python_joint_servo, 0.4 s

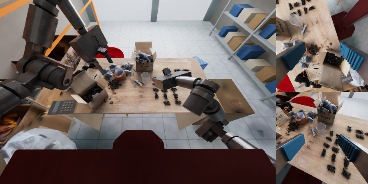R joints 140 -95 38 110 9 -104 -139, 434 -126 213, 70 26 -67, 35 -94 0, 74. L joints -166 -104 109 -54 -40 123 68, 449 169 290, -11 -29 -95, -94 34 0, 74. Torso joints 112. Base. Head 0 57. Camera 63 1 634, 54 0 -84, 0 -100 0
right.servo_j([2.440, -1.660, 0.668, 1.923, 0.156, -1.821, -2.428])
right.gripper.move(0.074)
left.servo_j([-2.890, -1.809, 1.902, -0.936, -0.703, 2.138, 1.182])
left.gripper.move(0.074)
torso.move(0.112)
base.move(0.000, 0.000, 0.000)
head.move(0.000, 0.999)

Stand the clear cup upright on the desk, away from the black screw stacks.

base.move(0.019, -0.006, 0.002)
